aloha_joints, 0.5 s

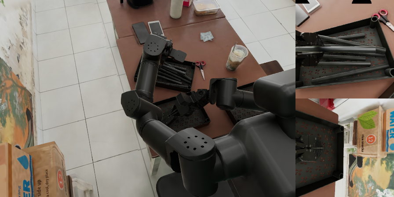R joints -30 -18 62 -107 -10 46 37, 314 202 21, -3 76 -65, 100 5 1, 0. L joints -58 18 -45 -62 -52 -14 -79, 621 108 70, 34 -10 -93, -68 66 -32, 15. Camera -78 385 987, 48 -14 -86, -29 -96 0
[-1.016, 0.319, -0.786, -1.084, -0.914, -0.250, -1.374, 0.14, -0.521, -0.312, 1.088, -1.866, -0.183, 0.802, 0.643, 0.00]

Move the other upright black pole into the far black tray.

[-1.000, 0.306, -0.810, -1.021, -0.935, -0.264, -1.307, 0.00, -0.522, -0.311, 1.092, -1.863, -0.183, 0.817, 0.644, 0.00]
